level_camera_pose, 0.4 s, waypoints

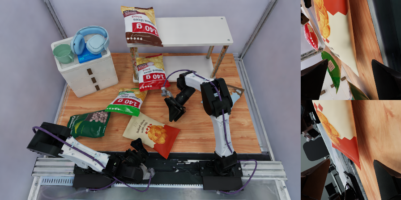R 103 889 403, -63 53 -56, 37 85 39, 83. L -78 890 258, 50 56 66, -35 83 -44, 83. Camera 953, -2 86 51, 100 2 0
R526722351437553444537585539083 L480722314550556566465583456083

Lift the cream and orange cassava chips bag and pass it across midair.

R526721348436549441537587532083 L482723317553549569469587462083
